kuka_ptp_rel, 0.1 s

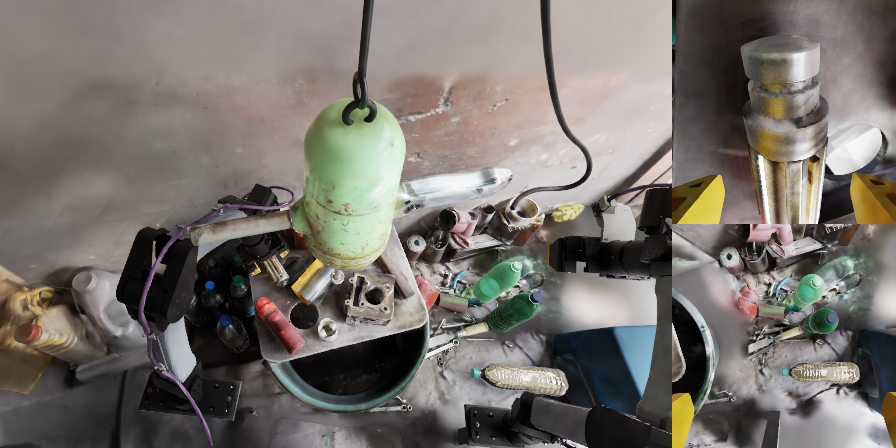R joints -13 77 97 -84 -6 -12, 271 -403 314, 46 1 -89, 2 -100 0, 93. L joints -15 108 71 -49 8 -54, 333 241 45, 3 -16 -99, 62 -77 15, 60. Camera -100 47 947, 53 3 -85, 9 -100 2

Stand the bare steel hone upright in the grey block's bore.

L: PTP_REL {A1 -0.05, A2 0.66, A3 -0.07, A4 0.53, A5 0.04, A6 -0.01}
L: GRIP(59.6)
